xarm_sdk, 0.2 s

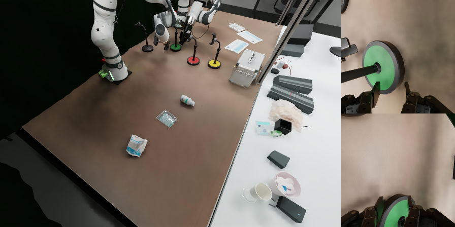R 130 13 48, -23 68 -70, -17 68 72, 43. L 213 118 39, -11 -58 -81, 13 80 -59, 43. Camera 816 -1084 765, -29 49 -82, 85 52 1
right.set_servo_cartesian([130.3, 12.9, 48.5, 134.1, -2.2, -163.6])
right.set_gripper_position(417)
left.set_servo_cartesian([213.1, 117.6, 39.4, -144.0, -0.6, 170.1])
left.set_gripper_position(418)

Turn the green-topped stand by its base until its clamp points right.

right.set_servo_cartesian([135.6, 21.8, 30.4, 134.7, -2.4, -164.0])
right.set_gripper_position(409)
left.set_servo_cartesian([215.2, 106.8, 30.2, -143.8, -0.3, 171.3])
left.set_gripper_position(411)
